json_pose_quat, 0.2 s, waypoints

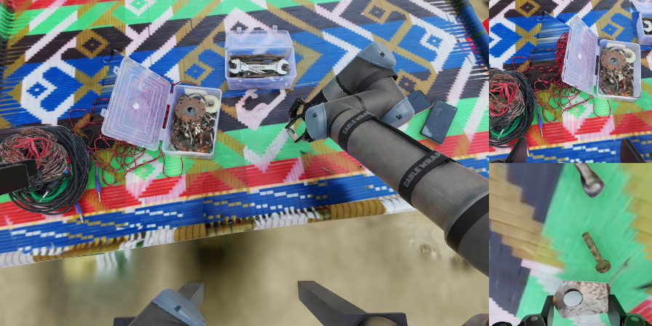R 595 -118 26, -23 48 -85, -87 -49 -4, 53. L 372 373 423, 48 2 -88, 0 -100 -2, 88. Camera 277 49 743, 29 -1 -96, -1 -100 1
{"right": {"position": [0.595, -0.118, 0.026], "rotation": [0.155, -0.832, 0.482, 0.228], "gripper": 0.053}, "left": {"position": [0.372, 0.373, 0.423], "rotation": [0.013, -0.969, 0.001, -0.245], "gripper": 0.088}}

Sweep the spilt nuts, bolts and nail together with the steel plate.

{"right": {"position": [0.602, -0.134, 0.023], "rotation": [0.155, -0.832, 0.481, 0.229], "gripper": 0.035}}
